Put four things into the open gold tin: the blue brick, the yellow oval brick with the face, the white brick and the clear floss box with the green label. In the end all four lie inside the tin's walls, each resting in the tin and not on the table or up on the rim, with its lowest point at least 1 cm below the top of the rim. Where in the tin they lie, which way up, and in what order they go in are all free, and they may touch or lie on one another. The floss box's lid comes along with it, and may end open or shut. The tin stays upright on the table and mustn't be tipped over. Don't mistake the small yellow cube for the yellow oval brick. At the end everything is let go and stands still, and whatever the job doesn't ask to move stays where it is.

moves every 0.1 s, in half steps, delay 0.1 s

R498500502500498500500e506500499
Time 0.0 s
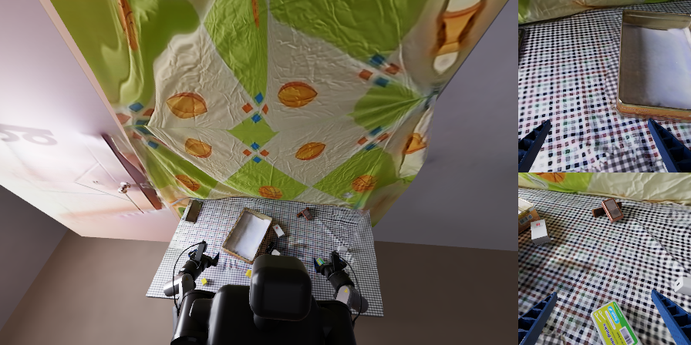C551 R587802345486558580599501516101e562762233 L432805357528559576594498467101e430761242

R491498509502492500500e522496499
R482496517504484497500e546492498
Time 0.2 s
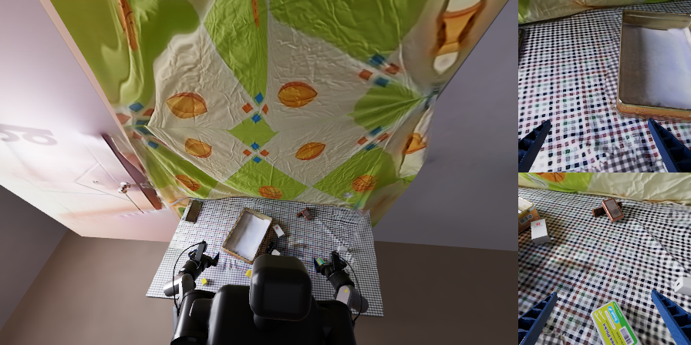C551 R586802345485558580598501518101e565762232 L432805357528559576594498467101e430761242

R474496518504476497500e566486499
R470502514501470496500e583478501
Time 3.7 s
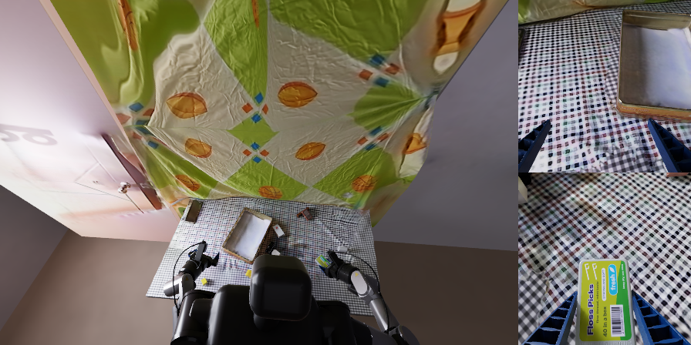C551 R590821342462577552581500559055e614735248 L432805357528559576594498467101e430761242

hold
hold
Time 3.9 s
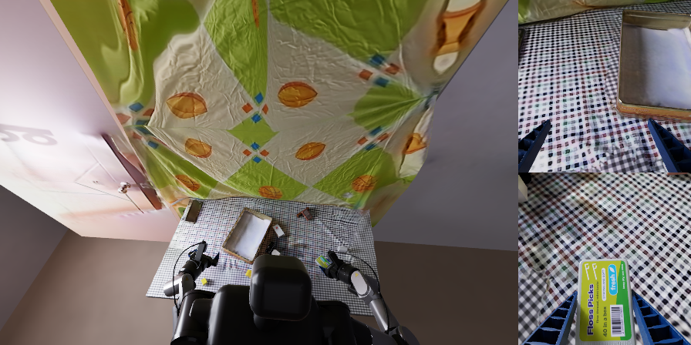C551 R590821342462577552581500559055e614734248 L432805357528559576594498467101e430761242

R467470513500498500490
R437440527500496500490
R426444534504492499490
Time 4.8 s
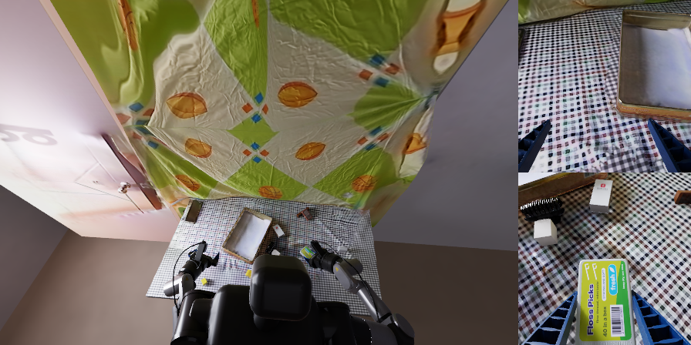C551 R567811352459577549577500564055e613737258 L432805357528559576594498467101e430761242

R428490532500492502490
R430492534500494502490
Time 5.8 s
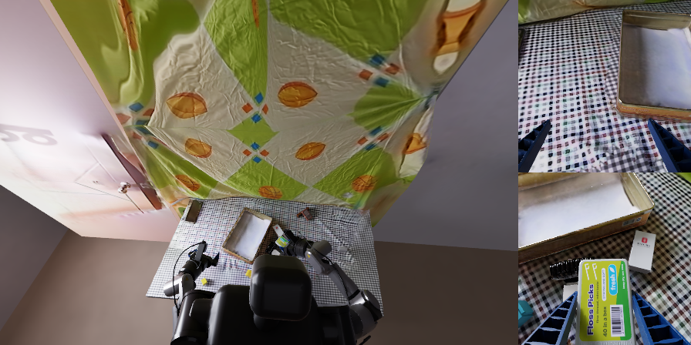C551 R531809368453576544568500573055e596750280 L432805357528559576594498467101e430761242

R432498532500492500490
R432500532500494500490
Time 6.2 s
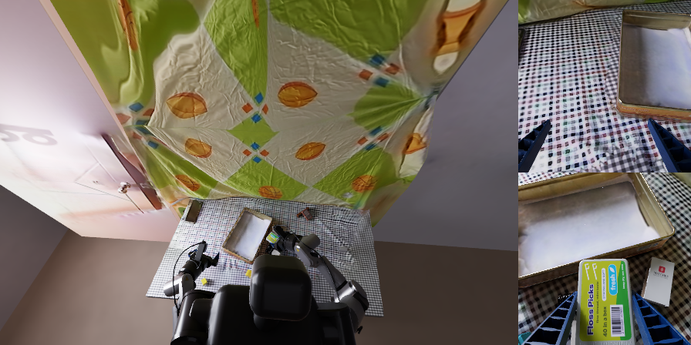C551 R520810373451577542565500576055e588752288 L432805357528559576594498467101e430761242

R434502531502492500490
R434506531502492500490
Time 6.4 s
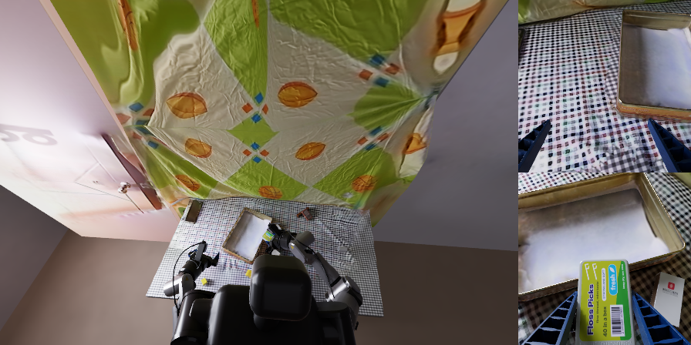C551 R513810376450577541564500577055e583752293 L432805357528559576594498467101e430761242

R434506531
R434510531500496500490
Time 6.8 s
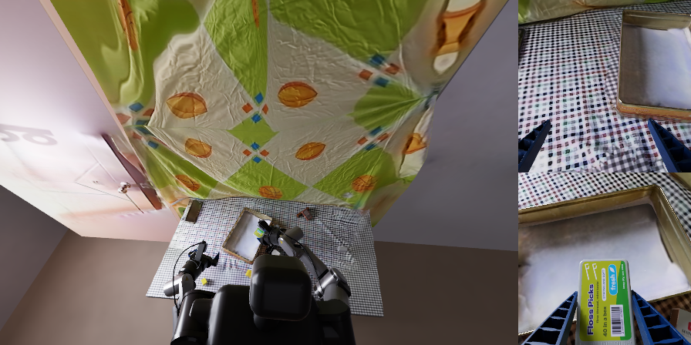C551 R500813382449577539561500580055e572752300 L432805357528559576594498467101e430761242

R441532526
R458550518500496500490
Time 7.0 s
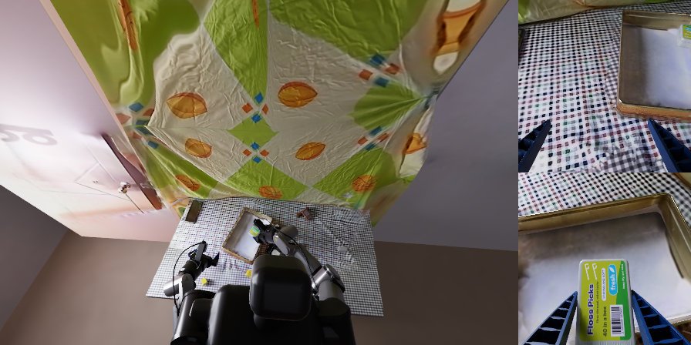C551 R493816386448577538559500581056e564750304 L432805357528559576594498467101e430761242

R469560512
R489558506e464486517
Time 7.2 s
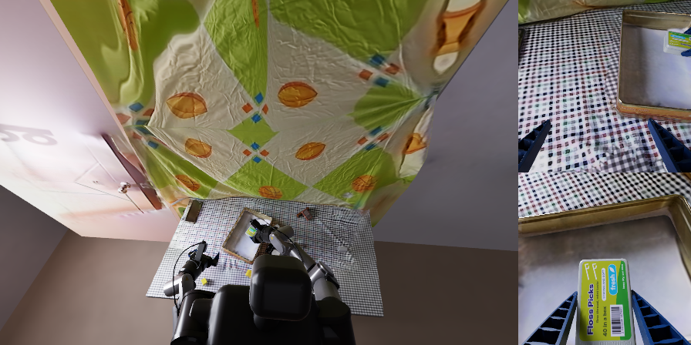C551 R490821387447576538558499582056e559749306 L432805357528559576594498467101e430761242

R494544501e476486515
R502528502
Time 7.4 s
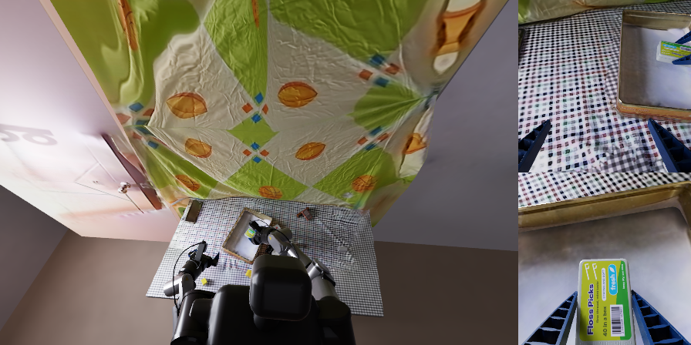C551 R489827387447576538558500582055e556748307 L432805357528559576594498467101e430761242

R500520500
R498508502500500500520
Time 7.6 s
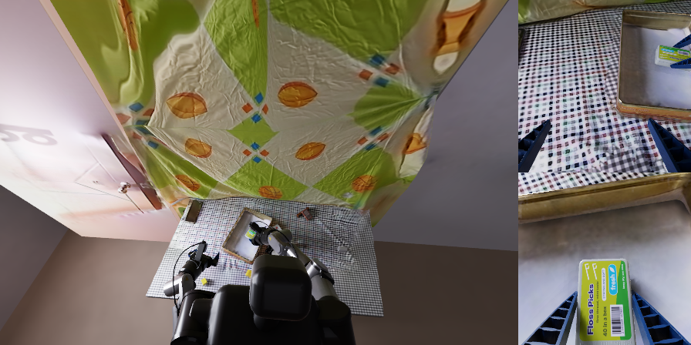C551 R489830387447576537557500582055e554748308 L432805357528559576594498467101e430761242

R498502502498500500520
R499496504500500502514
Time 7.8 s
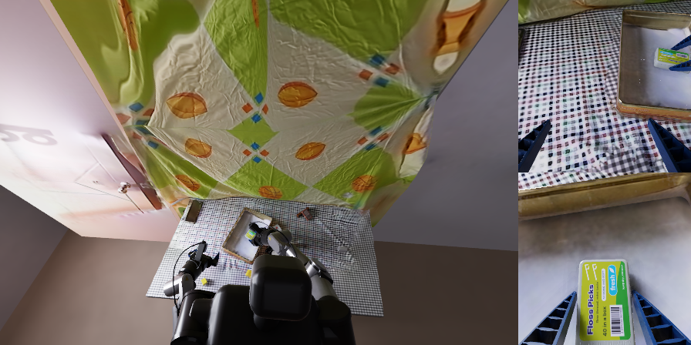C551 R489830387448577537557500582066e553747308 L432805357528559576594498467101e430761242

hold
R507470495
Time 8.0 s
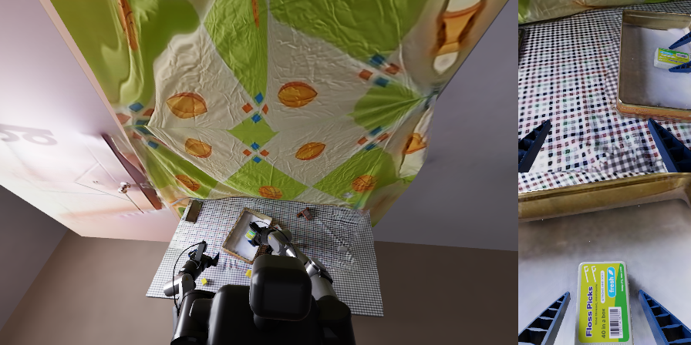C551 R489830387447576537557500582074e554747308 L432805357528559576594498467101e430761242

R515444490e573494502
R533428473497500494500e595488501
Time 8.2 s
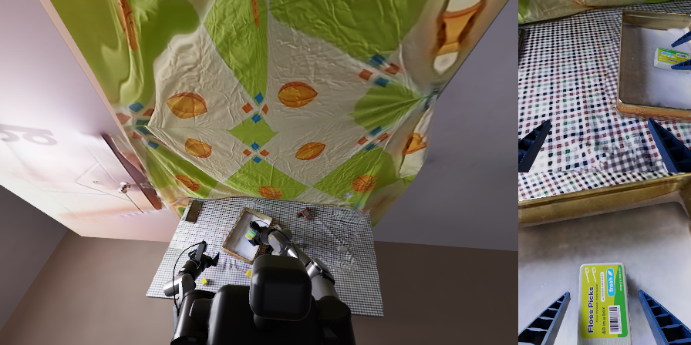C551 R490824387447576538559502581074e560747308 L432805357528559576594498467101e430761242

R549426457494498487500
R558424452494500487500
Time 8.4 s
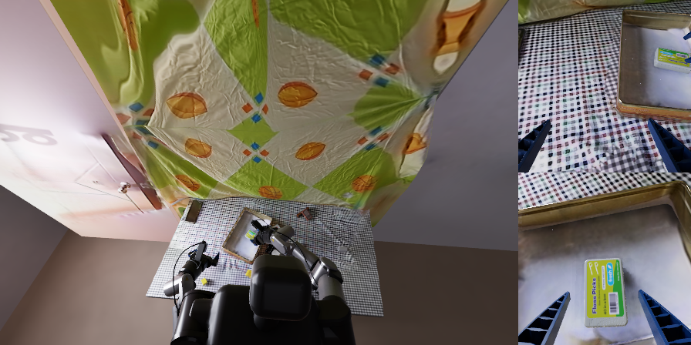C551 R494818383449578536559501580074e567746308 L432805357528559576594498467101e430761242

R563432447492502485500
R538460468495500491500
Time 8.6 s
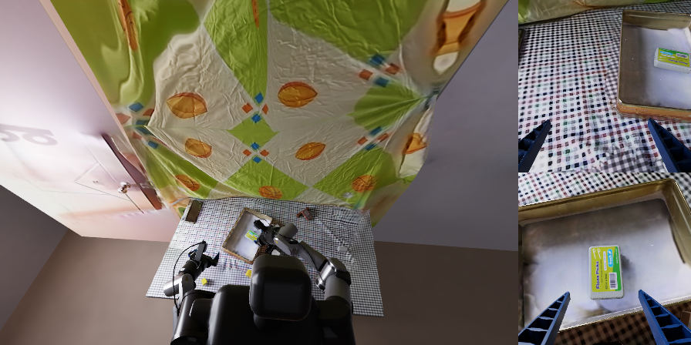C551 R501810376455583533560501580074e576744307 L432805357528559576594498467101e430761242

R511484492
hold
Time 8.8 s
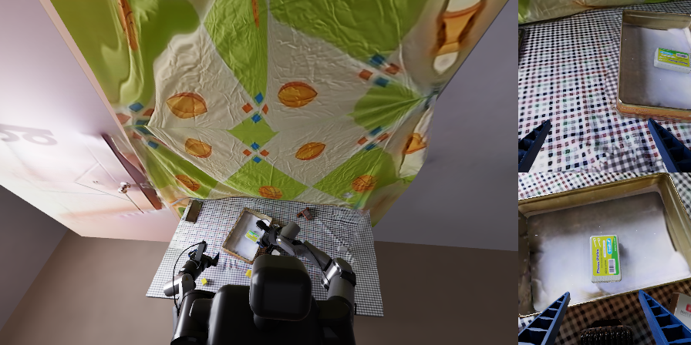C551 R503808376456584533560500580074e579743307 L432805357528559576594498467101e430761242

hold
hold
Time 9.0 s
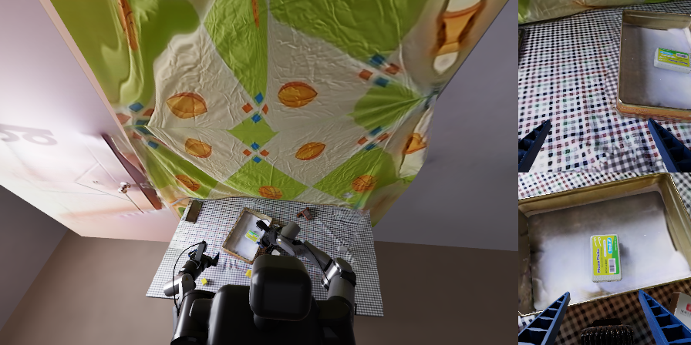C551 R503808376456584532560500580074e579743307 L432805357528559576594498467101e430761242

R507500495e508494501
R531506478497500492500e533476504
R564518451494500483500e557454506
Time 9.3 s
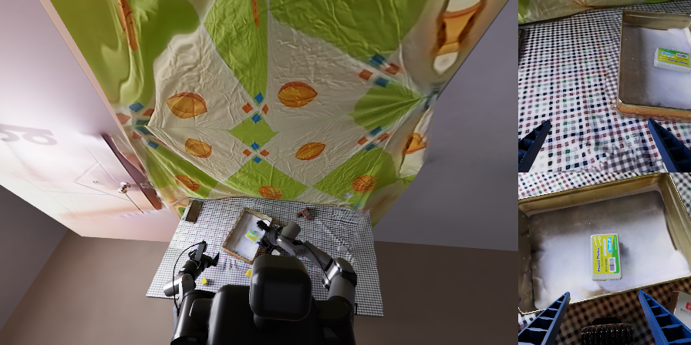C551 R505808374457585532560501580074e583740307 L432805357528559576594498467101e430761242

R591526429489500477500e573436504
R609534414485504478500e576430498
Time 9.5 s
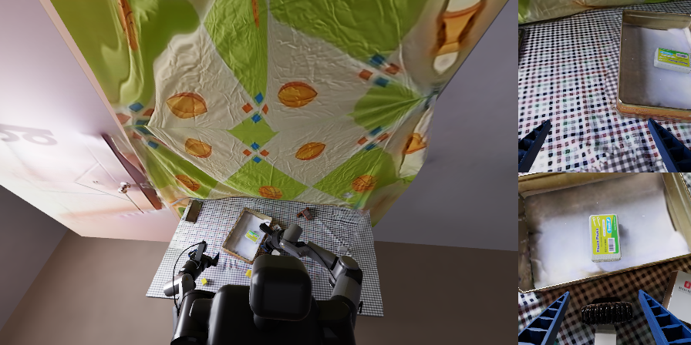C551 R511810369462588529561500579074e587737307 L432805357528559576594498467101e430761242

R606530417483506480500e566436493
R574520439488504486500e541456492
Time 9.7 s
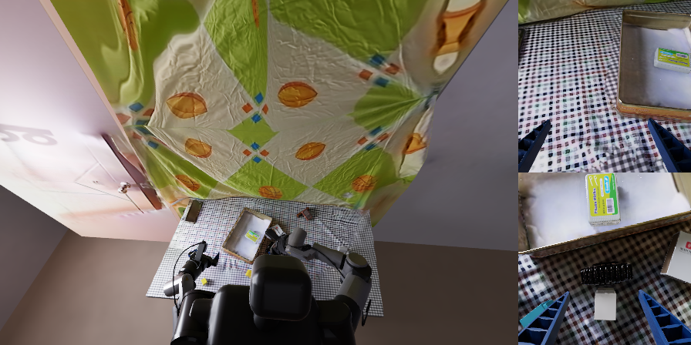C551 R522813360469592525563500578074e594730307 L432805357528559576594498467101e430761242

R531508476495502495500e518480498
R505502495
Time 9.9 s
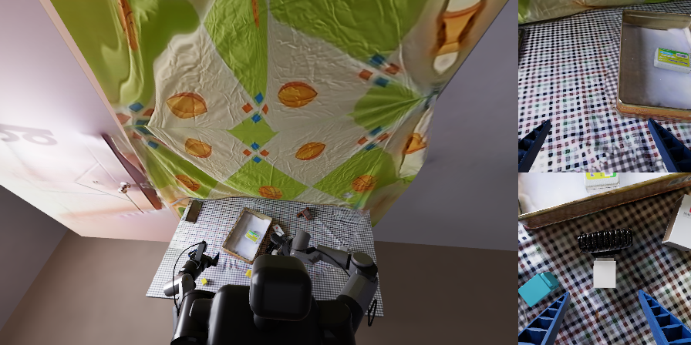C551 R529815355474594522564500577074e598726306 L432805357528559576594498467101e430761242

hold
hold
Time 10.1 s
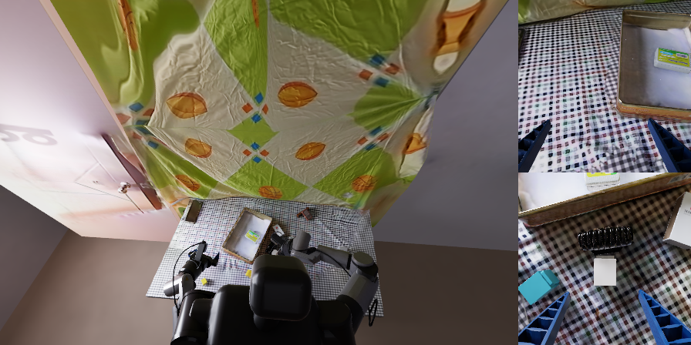C551 R529815354474594522564500577074e598726306 L432805357528559576594498467101e430761242

hold
R493516507500504500488
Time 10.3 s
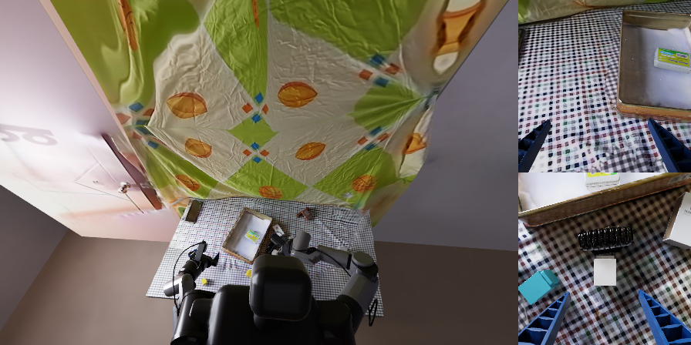C551 R529815354474594522564500577074e598726307 L432805357528559576594498467101e430761242

R484530514500506500488
R478552513500504500493
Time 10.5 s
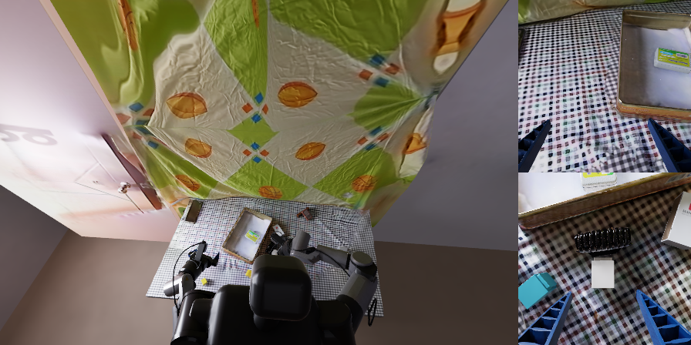C551 R528817356474594522565500576066e597727307 L432805357528559576594498467101e430761242

R477564511
R486560504
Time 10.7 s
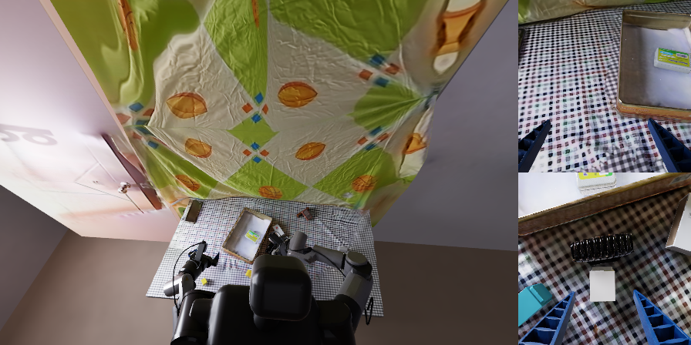C551 R525824358474594523566500575062e592731308 L432805357528559576594498467101e430761242

R492548501
R498534500500502500482
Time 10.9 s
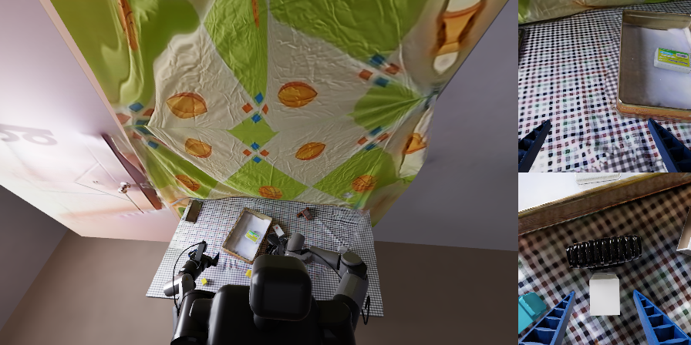C551 R525828359474594523566500575062e590734308 L432805357528559576594498467101e430761242

R497524496500502500482
R499514496500500500461
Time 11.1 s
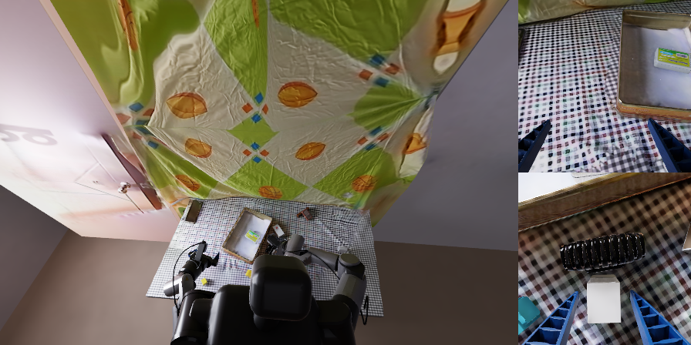C551 R525830359475594523567500575050e589735308 L432805357528559576594498467101e430761242

R499508496498500500470
R500504498498500500483
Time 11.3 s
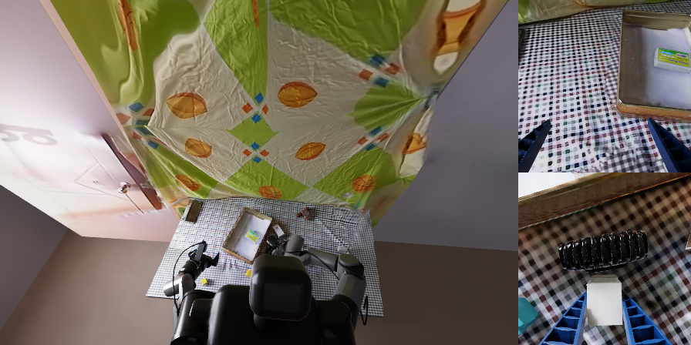C551 R524831358474594523567500574032e589735308 L432805357528559576594498467101e430761242

R500504498500500500485
R507458493500500500485
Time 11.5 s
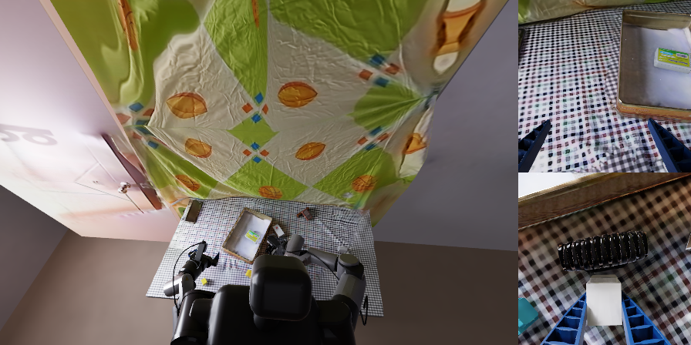C551 R524831359474594523567500574032e589735308 L432805357528559576594498467101e430761242

R514414486500500500485
R508430499
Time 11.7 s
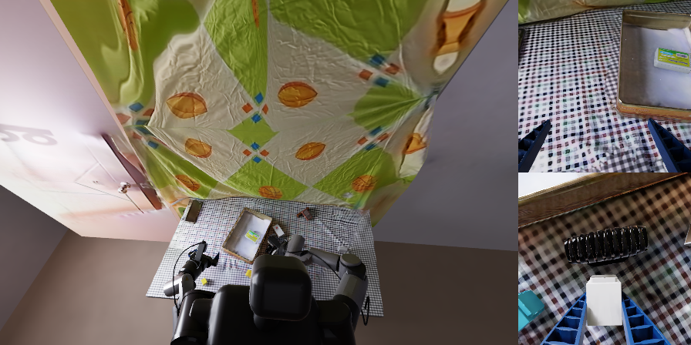C551 R526824356475594522567500574032e592732307 L432805357528559576594498467101e430761242

R501474504
hold
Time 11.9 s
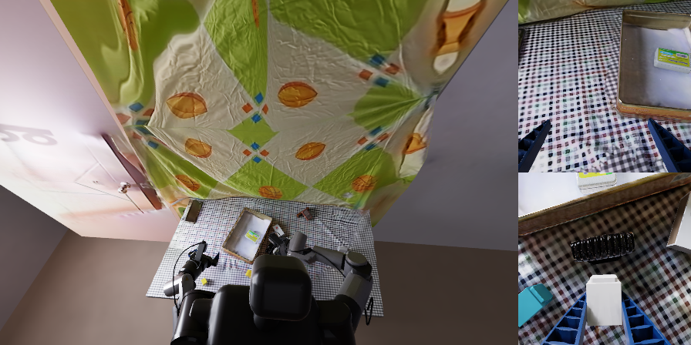C551 R526821357474594523567500575032e594730307 L432805357528559576594498467101e430761242

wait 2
R486478502
R474456504500498500490
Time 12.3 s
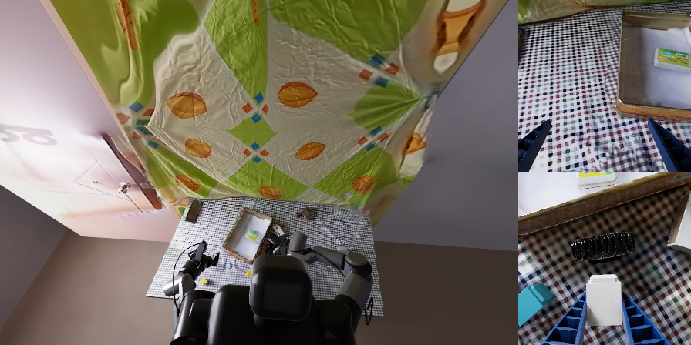C551 R526820356475594523567500574032e594729308 L432805357528559576594498467101e430761242

R449454511500494502490
R435468513
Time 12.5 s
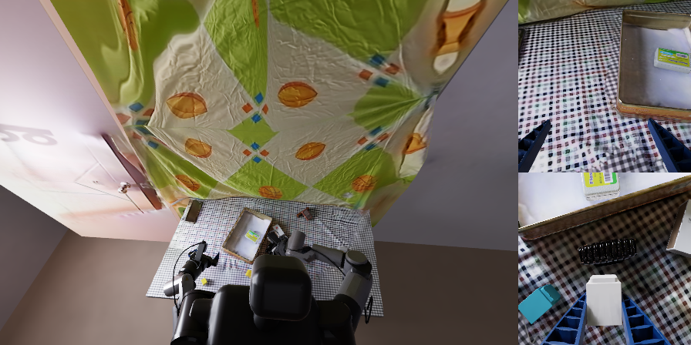C551 R522815357474594522566500575032e592728310 L432805357528559576594498467101e430761242

R427482514500494500490
R425488514502494500490
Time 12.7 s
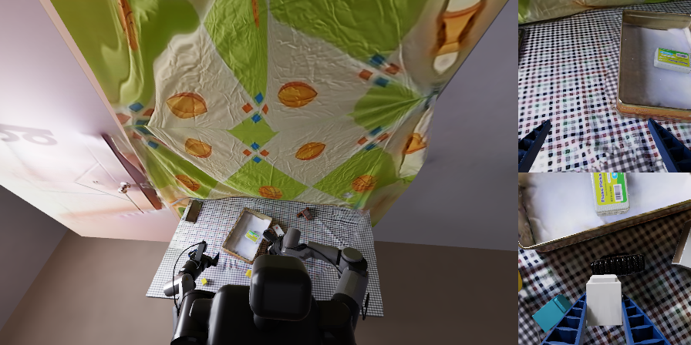C551 R516813358474594522565500576032e588728312 L432805357528559576594498467101e430761242

R425494514502494500490
R427498512500494500490
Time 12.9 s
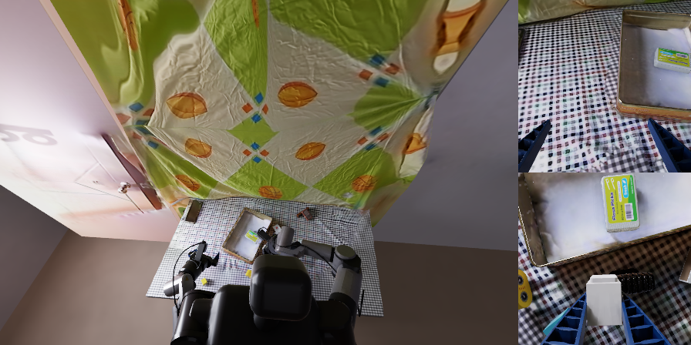C551 R507812360473594522563500578032e581729316 L432805357528559576594498467101e430761242

R429504512500494500490
R429508512500494500490
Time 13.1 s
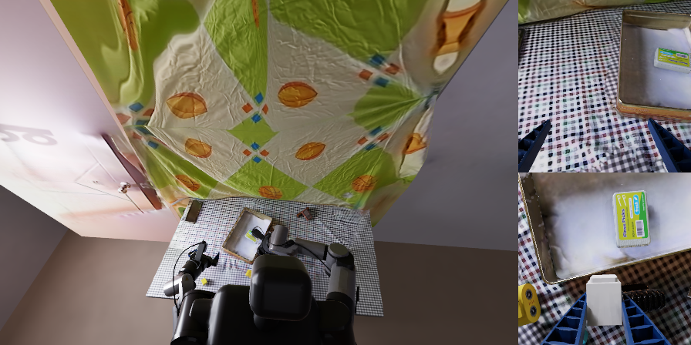C551 R502812361473594521562500579032e576730318 L432805357528559576594498467101e430761242

R433522509500494500490
R435532509500494500490
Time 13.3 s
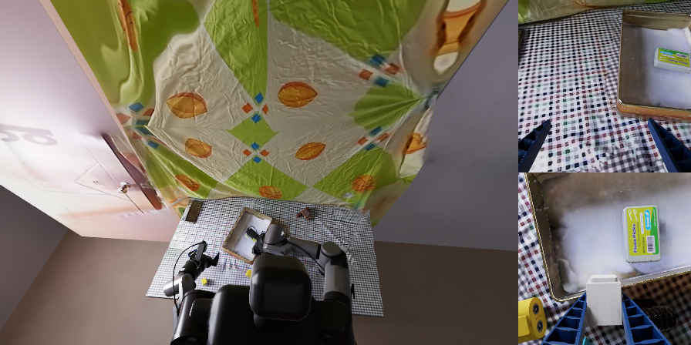C551 R495814362473594520560500580032e569731319 L432805357528559576594498467101e430761242

R456550506
R472562504
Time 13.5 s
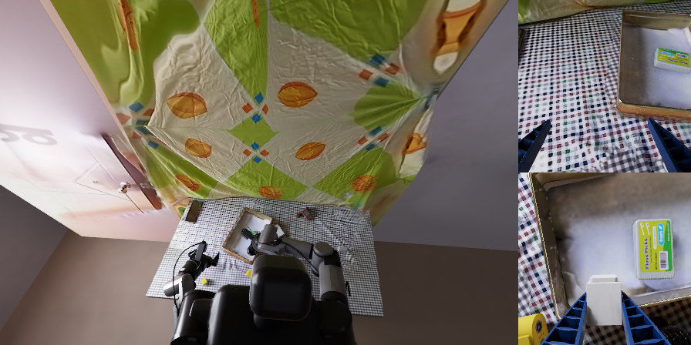C551 R487818363472594520558500581032e561733319 L432805357528559576594498467101e430761242

R492562499
R497550494
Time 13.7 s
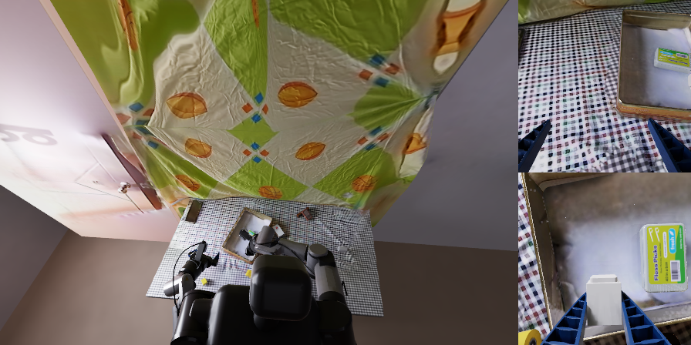C551 R487823364472594520558500581032e558735318 L432805357528559576594498467101e430761242

R502534498
R500524498
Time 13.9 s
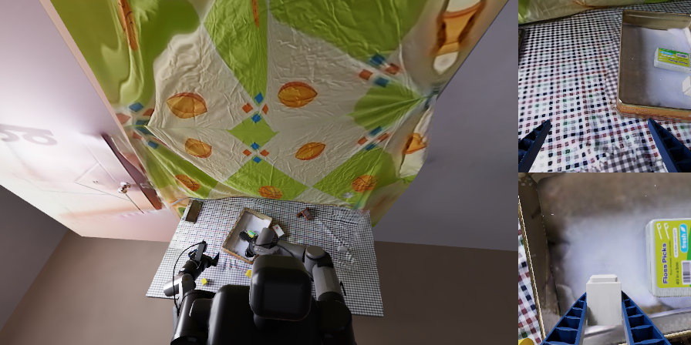C551 R487828364472594520558500581032e556737317 L432805357528559576594498467101e430761242

R500512498500498500519
R499506496500498500519
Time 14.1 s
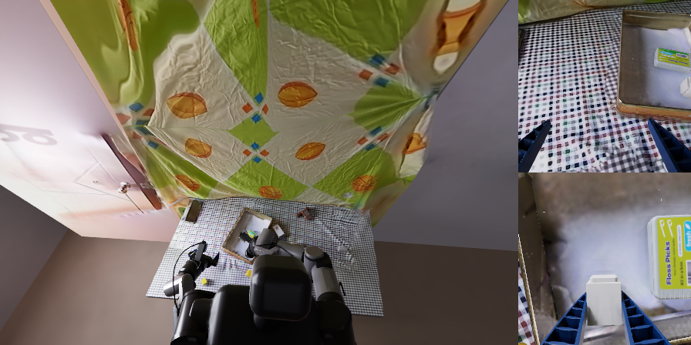C551 R487829364472594520558500581035e555737317 L432805357528559576594498467101e430761242

R500502498498500500515
hold
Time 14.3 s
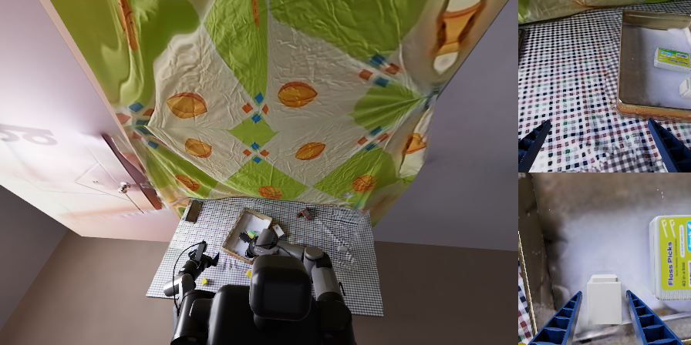C551 R487830363472594520558500582049e555737317 L432805357528559576594498467101e430761242

R501472494
R500442486
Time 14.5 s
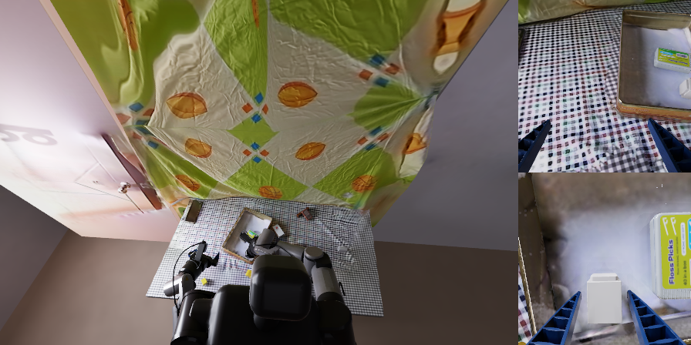C551 R487828362473594519558501581050e557736317 L432805357528559576594498467101e430761242

R503430475505496503500
R505432465507494507500e564470509
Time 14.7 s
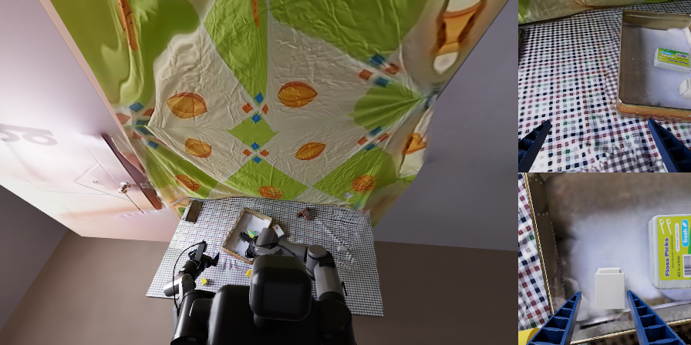C551 R487821360471594520558500582050e562734318 L432805357528559576594498467101e430761242

R509442450506490511513e573476502
R515448445508488511513
